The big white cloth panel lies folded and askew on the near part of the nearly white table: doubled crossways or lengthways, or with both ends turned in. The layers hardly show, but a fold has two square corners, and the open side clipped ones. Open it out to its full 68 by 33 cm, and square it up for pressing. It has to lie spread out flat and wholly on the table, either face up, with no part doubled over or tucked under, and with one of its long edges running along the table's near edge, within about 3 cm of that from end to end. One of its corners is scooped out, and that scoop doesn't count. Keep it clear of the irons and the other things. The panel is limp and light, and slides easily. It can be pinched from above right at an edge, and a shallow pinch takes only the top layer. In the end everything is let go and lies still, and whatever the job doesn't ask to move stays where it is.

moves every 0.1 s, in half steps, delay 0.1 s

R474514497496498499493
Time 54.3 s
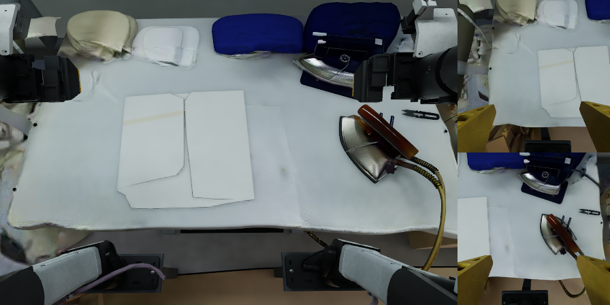C567 R570600321503588547600499497094 L426597321498587550600500504094

R448528497492498499493
R450526495494500499500
R452522493496506499490
R447522490496506497490
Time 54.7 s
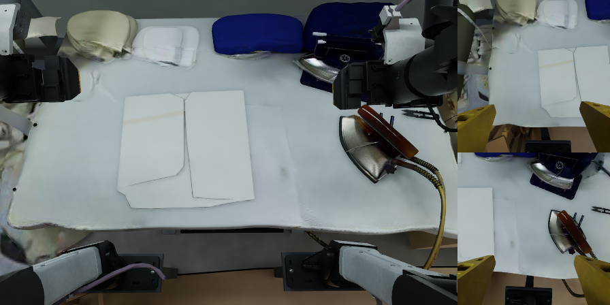C567 R561607320500591541600499503083 L426597321498587550600500504094

R435526490496506499495
R434528492496508499490
R436530492496510499490
R438530493494510499495
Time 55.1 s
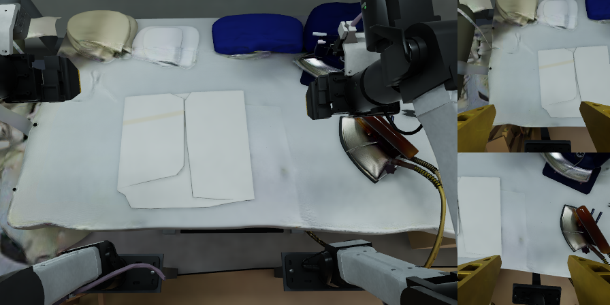C567 R548613318499593536600498506069 L426597321498587550600500504094

R438534495492510499490
R435540498492508499490
R435544498492508499495
R435544498490508498490
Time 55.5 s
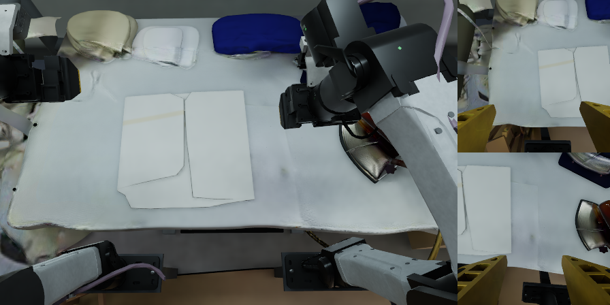C567 R536619317499595531600498508060 L426597321498587550600500504094

R433542498490508498491
R433544500492508499495
R431544498492508499490
R433544498492506497490
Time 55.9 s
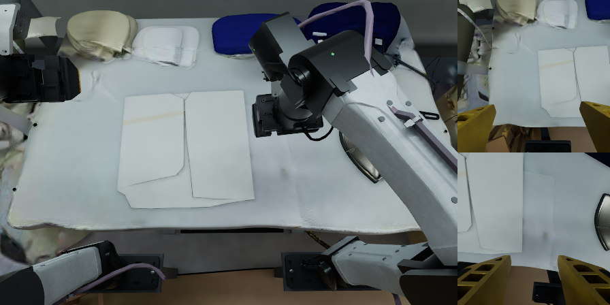C567 R525626316500597525600498509049 L426597321498587550600500504094

R433544498491506496495
R433546500490506498490
R429542501492506501490
R426538503494504501495
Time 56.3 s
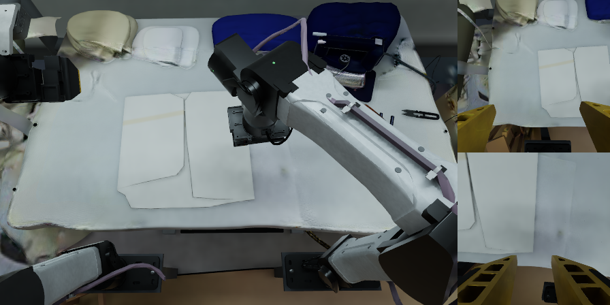C567 R514635314503598518599495510035 L426597321498587550600500504094

R422534502495504503495
R416532505495502505495
R414530505495502507500
R414534503493502507500
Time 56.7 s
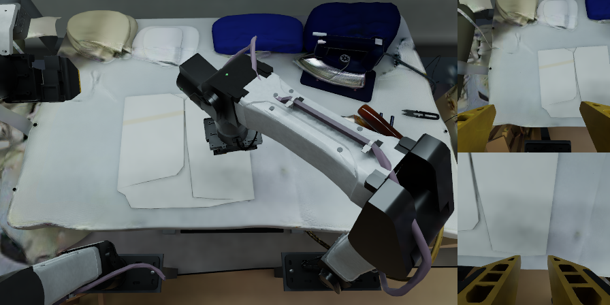C567 R504644313505599512599493512028 L426597321498587550600500504094

R416536503492502509500
R416536503492502509500
R418538501492502509500
R423538500493502507500
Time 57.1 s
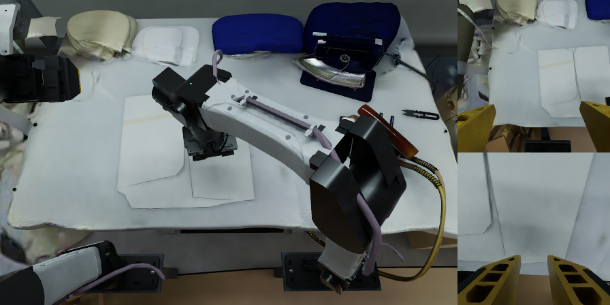C567 R491654312505600506599494514028 L426597321498587550600500504094

R431534500493502507500
R438526503495502507500
R454510506499502508500
R462508505499502508500
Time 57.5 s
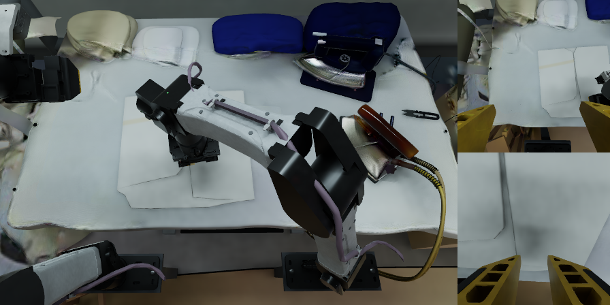C567 R485660311506600501599494514028 L426597321498587550600500504094

R466510506499502508500
R466514506499500508500
R469514504499500506500
R471510503
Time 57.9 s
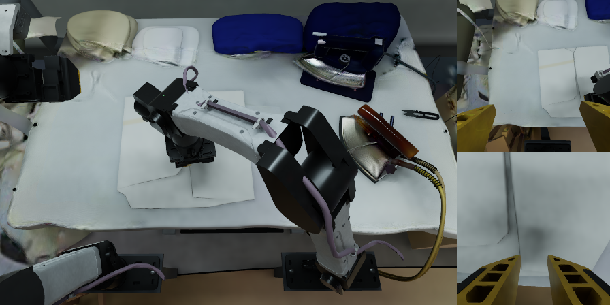C567 R483663311506600500599494514028 L426597321498587550600500504094

R471508503499500506500
R471508505499500506500
R471510505
R473504505499502506500
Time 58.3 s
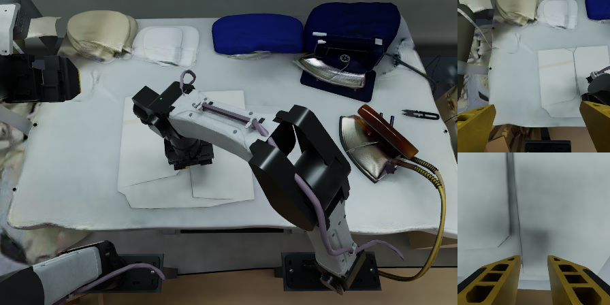C567 R482666311506600499599494515028 L426597321498587550600500504094

R475496506501502506500
R477492506501502506500
R479492506501502506500
R479492506501500506500
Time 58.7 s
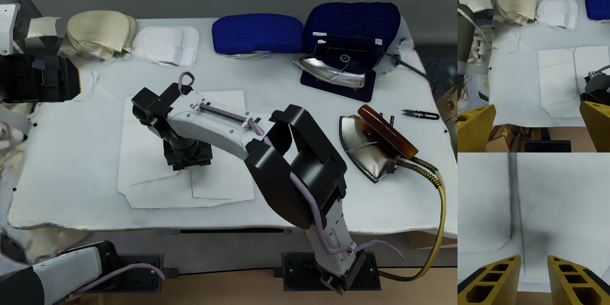C567 R481667311506600498599495515028 L426597321498587550600500504094

R479492506
R485494503
R492498501
hold
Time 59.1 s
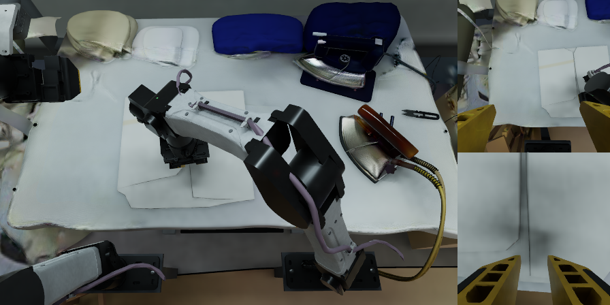C567 R479666311503600499599497515028 L426597321498587550600500504094

hold
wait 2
R498510498
R499520496
R501522494
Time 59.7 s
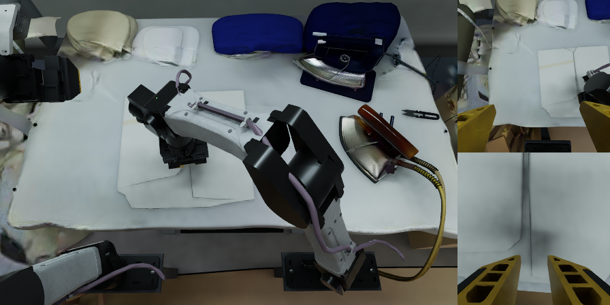C567 R477666312502600500599499515028 L426597321498587550600500504094

R510526490
R514532488497502493500
R517536487495502493500
R519534487495500493500
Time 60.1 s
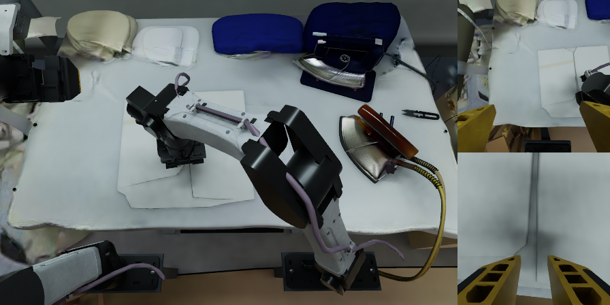C567 R476668312500600501599500514028 L426597321498587550600500504094

R519532487495500493500
R518532489497500493500
R518528489497500493500
R521522487495500493500
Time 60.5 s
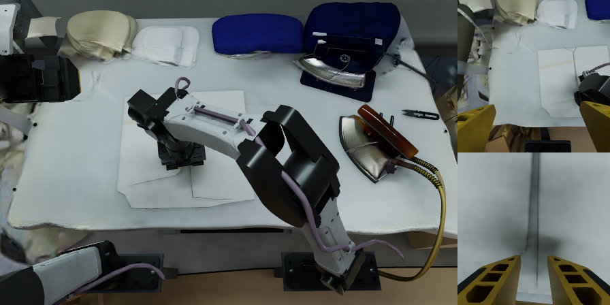C567 R476670312500600500599499514028 L426597321498587550600500504094

R519518487495500495500
R517518487495500495500
R518518489497500493500
R518516489497500493500
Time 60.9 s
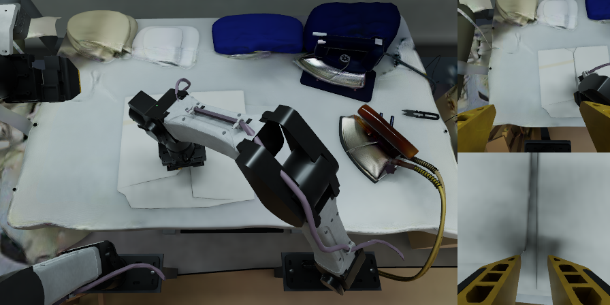C567 R477671312501600500599499514028 L426597321498587550600500504094

R514512492
R507506495
R504504499
R502502498
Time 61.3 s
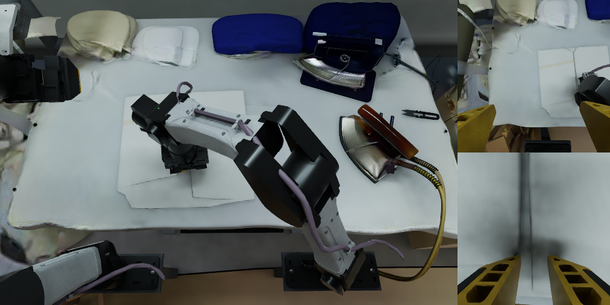C567 R478673311503600498599497514028 L426597321498587550600500504094

hold
hold
hold
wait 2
R500500500500500500471
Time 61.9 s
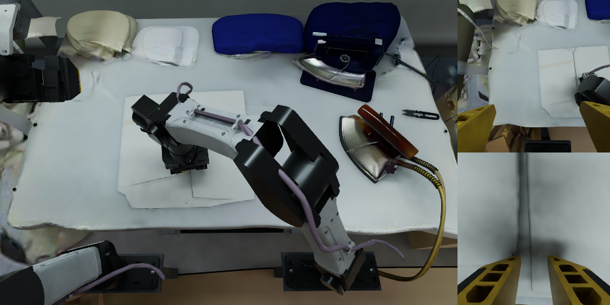C567 R478673310503600498599497514028 L426597321498587550600500504094

R500500500500500500471
R500500500500500500492
R500500500500500500492
R500500500500500500492
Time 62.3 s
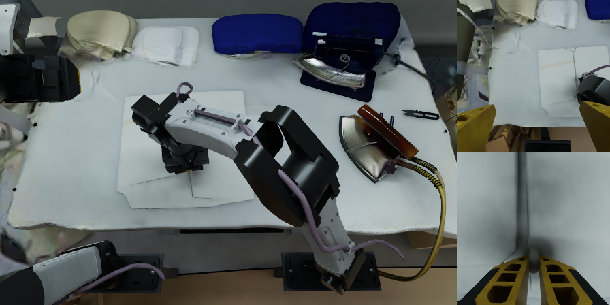C567 R478673310503600498599497514008 L426597321498587550600500504094

hold
hold
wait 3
R508478501
R514456501
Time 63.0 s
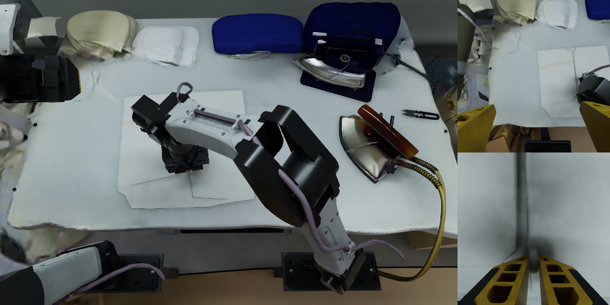C567 R478673310503600498599497514008 L426597321498587550600500504094

R520428504502502502492 L514516501496500499493
R516402513505504507492 L528530501492500501493
R504396521510504512492 L528530501492498501500
R501392529513504517492 L534536502492496501487
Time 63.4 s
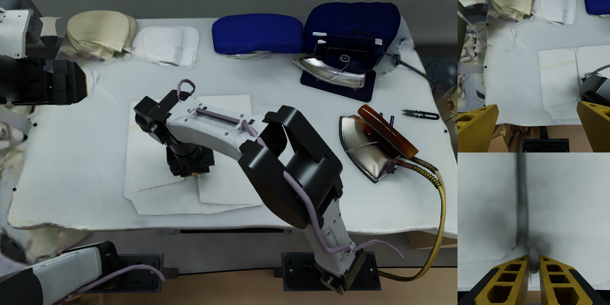C567 R483668307510599493599491514008 L429601321500589546600499502088

R509396528511504516492 L540546501492494501487
R516396525510504514492 L549556499487494502494
R518396526510504514492 L549554497487492502486
R520398524512502514492 L547554500487492502487
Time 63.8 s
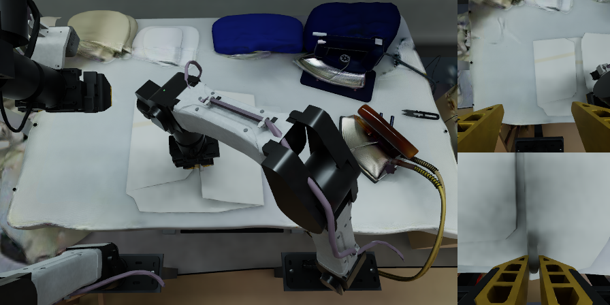C567 R487657308509599494599492511008 L439611321501592538600499501068

R524400523512502514492 L546558502487490502494
R516416521512502514492 L530544503489490502500
R520420522512502514492 L532546502489490502486
R531420520510502512492 L538550505489492502486
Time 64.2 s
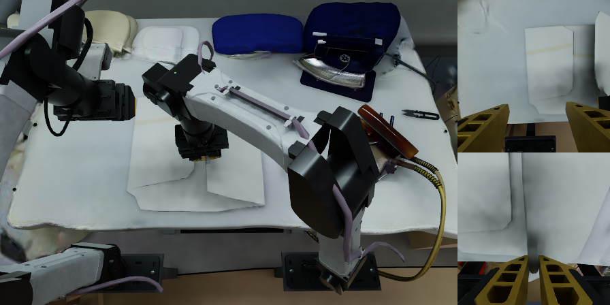C567 R491649309507600494599493510008 L446619322500595532600499503055

R539414519510502512492 L548562503486494501494
R527422521512500512492 L532548502489494502500
R531428520512500512492 L532548502489494502487
R540434517510500512492 L536550505489494502487
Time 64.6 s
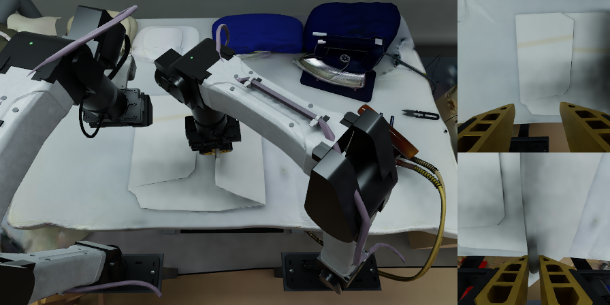C567 R497644310507600494599493508008 L453628322500597525600499503046

R554430516510502510492 L546564504486494501493
R543440512510500510492 L532550502487494502500
R545450508509498508492 L533550500489494502492
R556462506507498507492 L538554503490494500493
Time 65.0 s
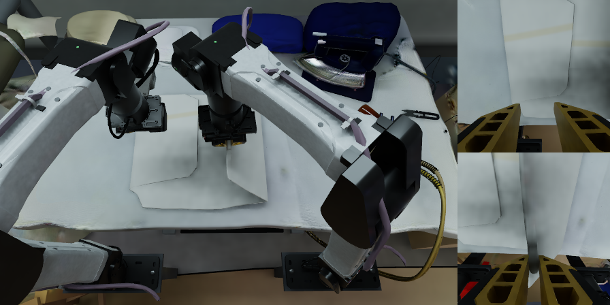C567 R503637312504600497600496507008 L460638322499598518600500505032

R570464505505500505492 L547568500486496501500
R554466504505500505492 L533554498487496502500
R544470502505498505492 L531554498488496500500
R543476500 L533554500488496498500
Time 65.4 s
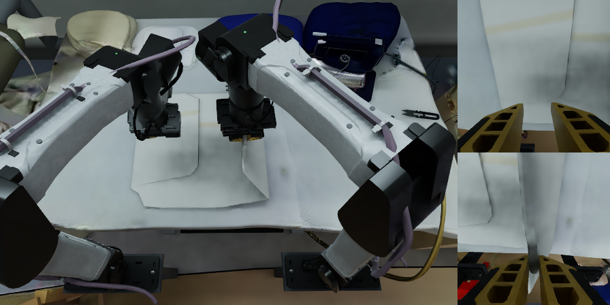C567 R511635313504600497600497505008 L466647323498599511600501505029

R547478500 L537560499486498497500
R543476500 L534556494484498497500
R531480498 L523534496491498496500
R519482497 L517528497492498497500
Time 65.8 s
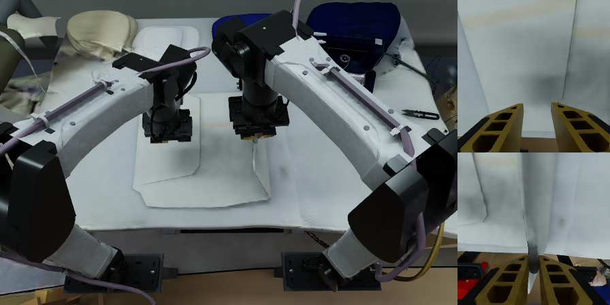C567 R516634314503600497600497506008 L471655323498600505600502506029

R513484496 L515528497494498497500
R511484496 L513532496492500499500
R511484496 L511530494492500499500
R511484496 L511524496
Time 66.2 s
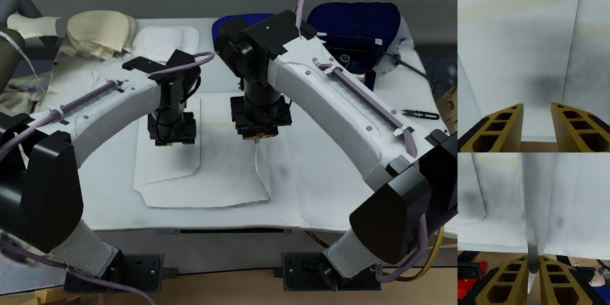C567 R517634314503600497600497506008 L472660323498600502600501507029

R509484498 L511520496494500499500
R505488497 L511520496
R502494498 L511522496
L511516498
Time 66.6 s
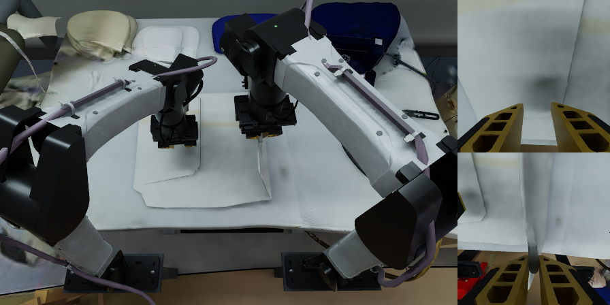C567 R518632314502600498600498506008 L473663323498600500600502507029

L509510496
L507508495
L507506495
L505506497
L505506497
L505504497
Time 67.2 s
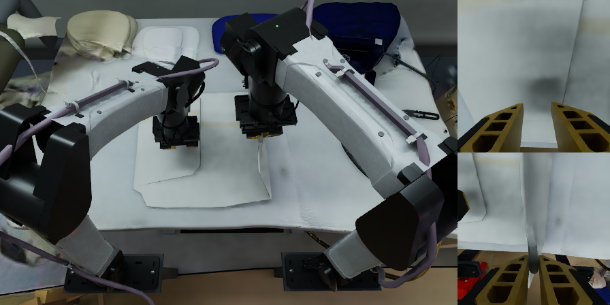C567 R518632314502600499600498506008 L474664323499600500600501507029

L503502496
hold
hold
hold
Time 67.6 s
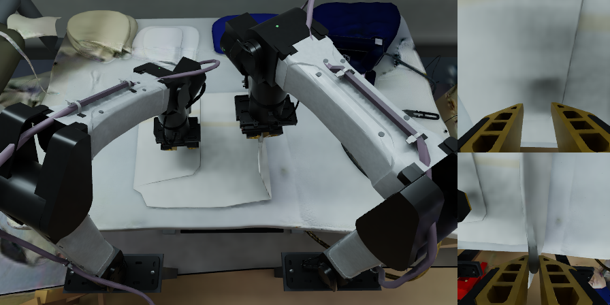C567 R519632314502600499600498506008 L474664322499600499600501507029

hold
L514500499
L527500495
L542502491498502500500
L546500494
L536496503
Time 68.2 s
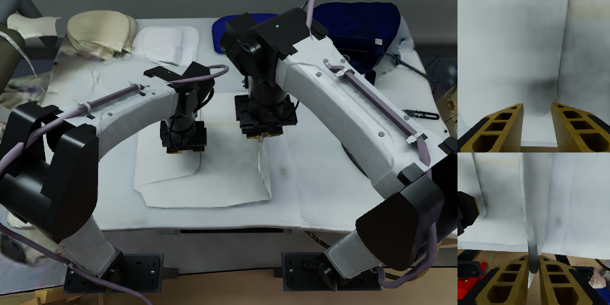C567 R519632314502600499600498506008 L478666320498600497600502505029

L530498512505498497500
L525500517507498497500
L525506517507498497500
L518506513505498497500
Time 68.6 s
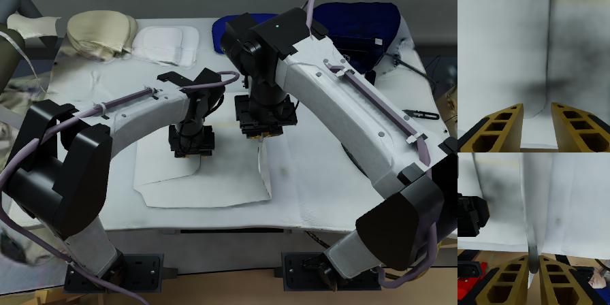C567 R519632314502600499600498506008 L482669319498600497600502505029

L512506512
L506508509
L503510507
L502512502
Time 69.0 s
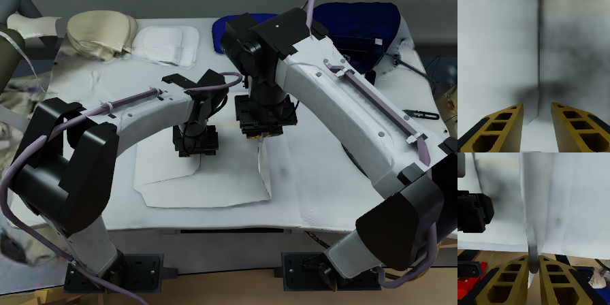C567 R519632314502600499600498506008 L484670320499600498600501506029

L500514500
L498512500
L498506498
hold
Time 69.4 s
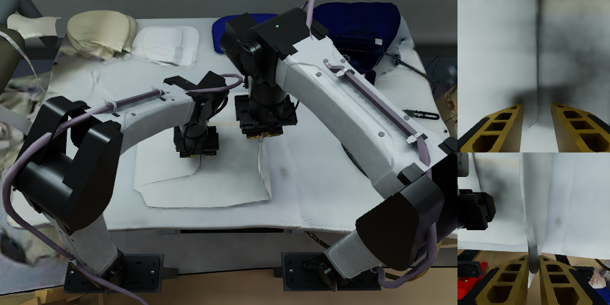C567 R519632314502600499600498506008 L484672320499600498600501506029

hold
hold
L498502500500502500470
L498502500500502500470
L500500500500502500491
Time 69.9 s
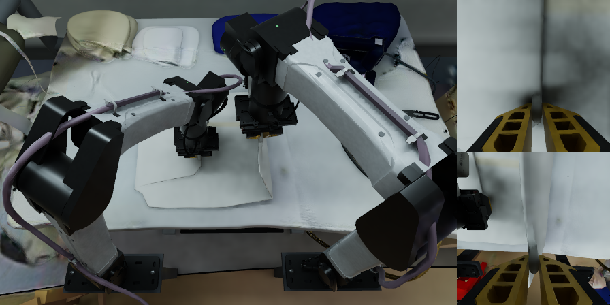C567 R519632314502600499600498506008 L484672320499600498600501506008

L500500502502500500492
L500500502502500500492
hold
hold
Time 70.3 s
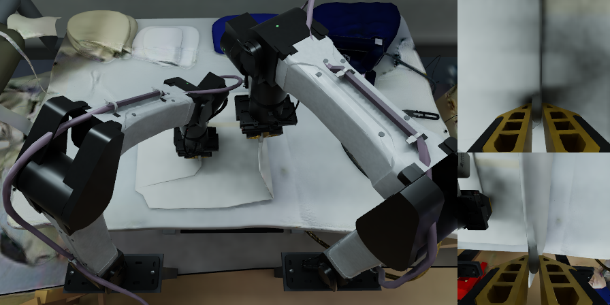C567 R519632314502600499600498506008 L484672320500600498600501506008

hold
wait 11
R522510502 L494478501
R544520502500502500492 L487456502
R567528500 L481434505
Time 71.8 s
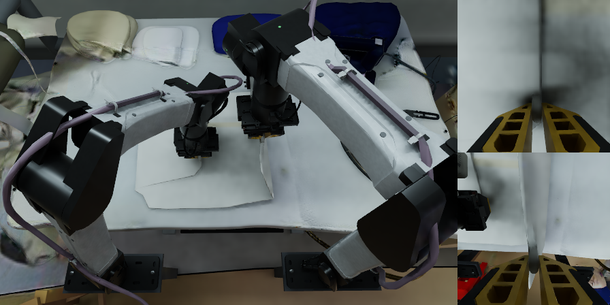C567 R522633314502600498600498505008 L483672319498600497600502505008

R573532499500500500492 L480412511507502497492
R571536501 L477410516507502495492
R573544501494498497492 L467412514507502495492
R573552499492496497492 L459412513505502497492
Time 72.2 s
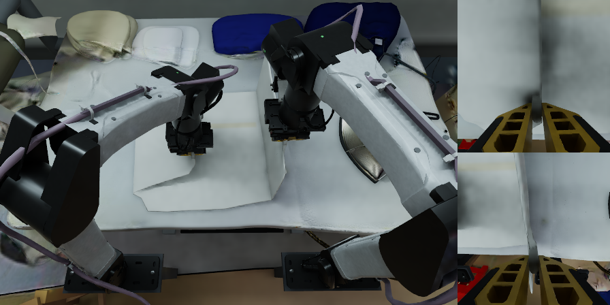C567 R533635314500600501600500501008 L480662318498600497600502505008

R570554495492496497492 L459412511505504497492
R559550490491492496492 L459412515509504496492
R548540491494492499492 L457410514509506494492
R544528494498492500492 L455412514510506492492
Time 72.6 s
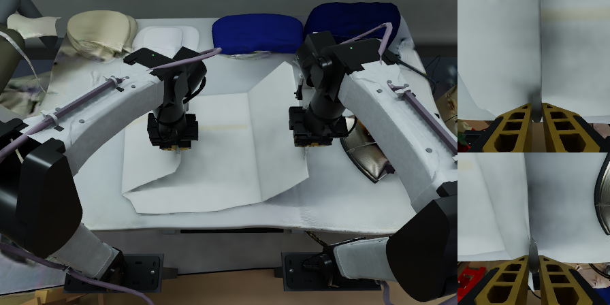C567 R546643313502600498600498498008 L471650317496600494600504505008

R530518493500494500492 L448414515512506492492
R516512493 L445416512510506492492
R507510493 L445422510509506494492
R501506492500498500492 L441428512511506494492
